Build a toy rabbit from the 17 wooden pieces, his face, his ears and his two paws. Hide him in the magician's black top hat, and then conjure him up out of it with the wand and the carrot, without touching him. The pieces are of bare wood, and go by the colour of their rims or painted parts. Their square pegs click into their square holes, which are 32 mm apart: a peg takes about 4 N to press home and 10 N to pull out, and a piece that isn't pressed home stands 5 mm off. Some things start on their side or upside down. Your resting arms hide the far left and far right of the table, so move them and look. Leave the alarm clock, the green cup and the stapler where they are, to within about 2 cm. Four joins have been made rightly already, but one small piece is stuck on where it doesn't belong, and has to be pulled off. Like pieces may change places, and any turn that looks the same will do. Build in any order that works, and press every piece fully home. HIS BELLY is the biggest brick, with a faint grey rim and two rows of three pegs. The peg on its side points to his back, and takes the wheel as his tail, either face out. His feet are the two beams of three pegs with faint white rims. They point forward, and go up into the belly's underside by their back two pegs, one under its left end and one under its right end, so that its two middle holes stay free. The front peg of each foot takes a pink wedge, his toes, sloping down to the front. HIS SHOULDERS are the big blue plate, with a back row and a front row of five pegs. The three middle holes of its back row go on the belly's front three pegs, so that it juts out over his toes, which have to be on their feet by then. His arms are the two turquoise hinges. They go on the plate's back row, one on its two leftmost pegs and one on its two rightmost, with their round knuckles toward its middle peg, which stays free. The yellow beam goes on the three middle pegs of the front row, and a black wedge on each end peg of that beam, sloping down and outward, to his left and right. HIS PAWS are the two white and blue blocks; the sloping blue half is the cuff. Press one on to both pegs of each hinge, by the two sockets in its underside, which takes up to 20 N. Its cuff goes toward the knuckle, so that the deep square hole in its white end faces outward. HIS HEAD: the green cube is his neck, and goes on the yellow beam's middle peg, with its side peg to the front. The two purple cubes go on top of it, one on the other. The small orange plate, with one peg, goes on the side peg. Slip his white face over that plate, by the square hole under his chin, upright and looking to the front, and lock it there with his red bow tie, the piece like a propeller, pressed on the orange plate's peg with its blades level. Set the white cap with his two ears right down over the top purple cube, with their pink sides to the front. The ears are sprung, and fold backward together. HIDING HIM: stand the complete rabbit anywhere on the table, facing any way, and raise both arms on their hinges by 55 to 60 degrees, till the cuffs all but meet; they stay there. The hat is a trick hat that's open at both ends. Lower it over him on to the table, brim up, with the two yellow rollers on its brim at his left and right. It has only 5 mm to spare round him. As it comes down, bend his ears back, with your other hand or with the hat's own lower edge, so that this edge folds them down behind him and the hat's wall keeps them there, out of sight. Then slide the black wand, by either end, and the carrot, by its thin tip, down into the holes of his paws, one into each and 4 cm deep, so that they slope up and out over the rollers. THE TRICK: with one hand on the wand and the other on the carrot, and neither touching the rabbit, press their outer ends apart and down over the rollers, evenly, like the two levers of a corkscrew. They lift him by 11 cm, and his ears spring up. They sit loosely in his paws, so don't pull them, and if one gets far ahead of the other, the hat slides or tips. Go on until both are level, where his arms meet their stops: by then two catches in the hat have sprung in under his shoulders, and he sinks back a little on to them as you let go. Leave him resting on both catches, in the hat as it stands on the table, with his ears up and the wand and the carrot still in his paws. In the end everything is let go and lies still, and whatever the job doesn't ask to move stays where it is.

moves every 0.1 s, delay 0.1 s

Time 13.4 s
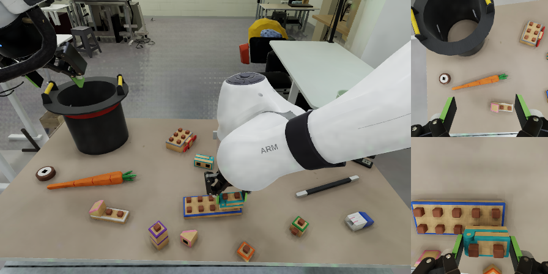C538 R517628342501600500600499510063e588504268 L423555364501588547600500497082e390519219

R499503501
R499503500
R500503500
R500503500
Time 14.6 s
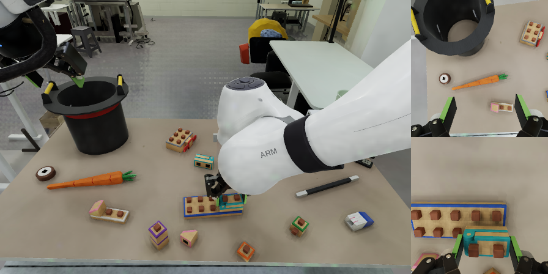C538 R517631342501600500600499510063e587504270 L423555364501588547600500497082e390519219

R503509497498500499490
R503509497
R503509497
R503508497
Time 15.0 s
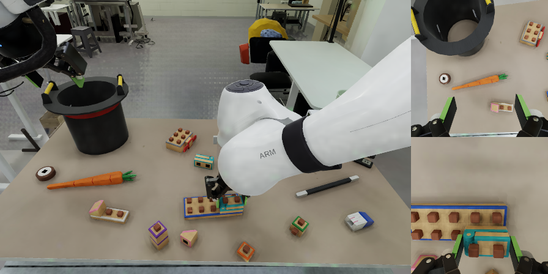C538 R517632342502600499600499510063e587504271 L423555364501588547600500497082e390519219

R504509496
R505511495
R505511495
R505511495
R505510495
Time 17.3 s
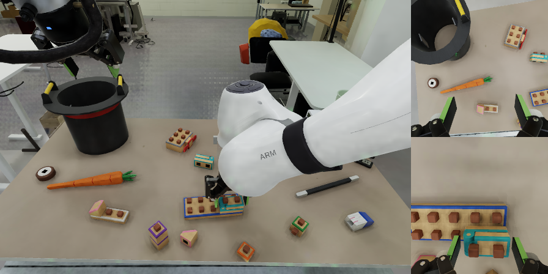C538 R517632342501600499600499510073e587504271 L444553370502590543600501493082e394511232

L519508507
R500491500 L518509506499501500500
R500483500 L522513506498502500500
R500477499 L532520509498502500500
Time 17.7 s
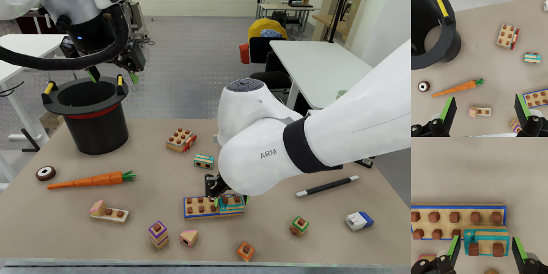C538 R517628342502600500600498510073e588504269 L454559372503591541599501490082e397509238

R500487499 L519511507
R503486494499496502473 L516509506499501501500
R505480489498493503473 L520514505498502501500
R508471485498492504476 L530523509498502501500
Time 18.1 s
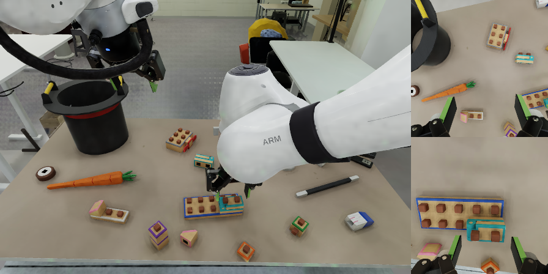C538 R518621340500600499599501515061e590503263 L463565374504592538599501488082e399507245

R505483490499495502485 L517513508
R507488489498495503494 L514511505499501500500
R509484483498492504500 L518515505498502500500
R512473477498491505500 L528526508498502501500
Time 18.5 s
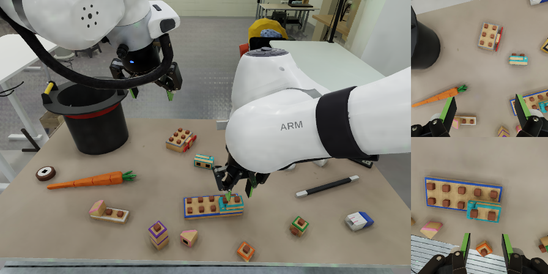C538 R521613335495600496597505525045e594504252 L471572376504593536599501485082e402505252

R508483484499494502500 L518516507
R507488487499494503500 L513513505499501500500
R509485486498492504500 L515517505
R513475477498491505500 L524528507498502500500
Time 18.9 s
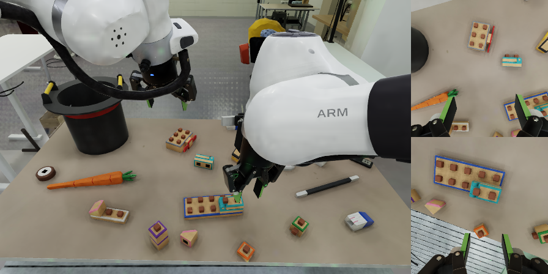C538 R525605328491599494593510535045e600506242 L479581379505594535599501483082e404504260

R508484484499494503500 L516518507
R507487488500495503500 L511514505499501501500
R510484486499492504500 L512520504499502501500
R513473479499491505500 L520533505498502500500
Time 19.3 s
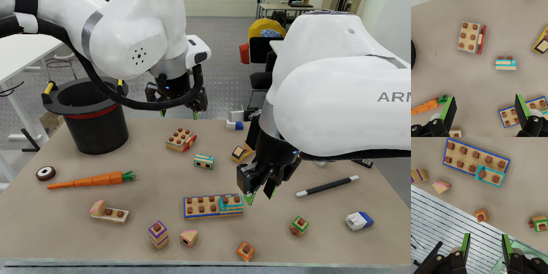C538 R528597322487599493588515545045e607509233 L485590380504595532598502481082e407504268

R509483485499495503500 L513520507
R508486490499494503500 L508516505499501500500
R510482490499492504500 L509521502499502501500
R514471484499491505500 L514535503498503501500
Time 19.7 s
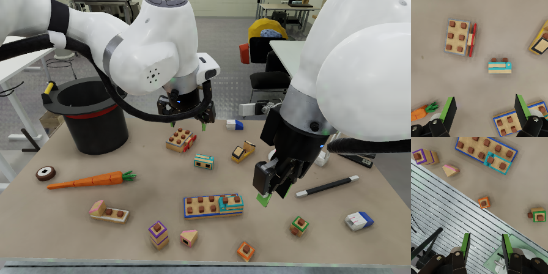C538 R533589316483598490582520553045e613513226 L490600381505595530598502478082e409505277

R509481488500494503500 L510523505
R508484494500494503500 L508517505499501500500
R511479496500492504500 L509520503
R516469492499491505500 L513535503498502500500
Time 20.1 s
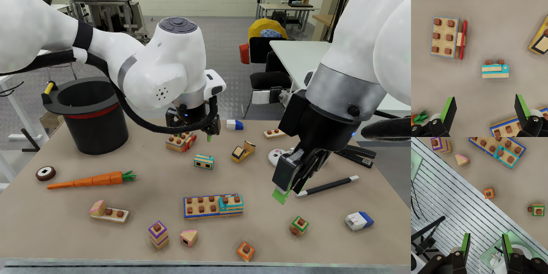C538 R537579312478597489575524562045e619517222 L494610383505596528597501476082e411507285

R510481494500495503500 L509523505
R508484500500495502500 L505518506
R511478502501492503500 L506521506499501500500
R516466501500491505500 L510536505
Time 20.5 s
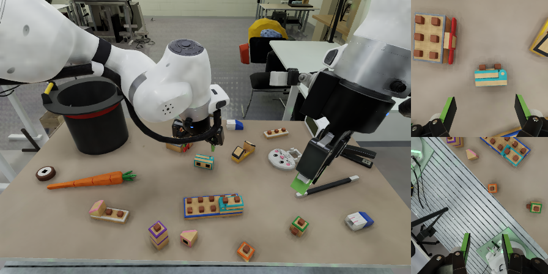C538 R541570311475596487567527569045e623519221 L497621384506596526597501474082e413510293

R510480500500494503500 L507523507
R508484506500494503500 L502503504
R509479512501492504500 L500492500
R514469514500491506500 L499497499
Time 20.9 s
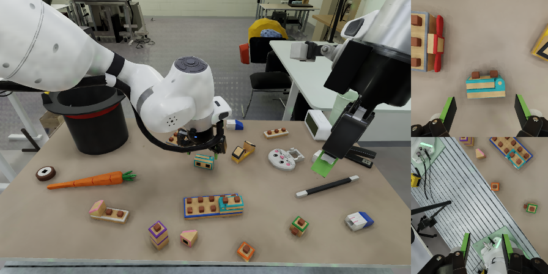C538 R546560314470594485557530576045e626518224 L499627385507596526596500473082e415513299

R509475519500491505500 L500502500
R503482527501491505500
R502484531501491504500
R499490532501491505500
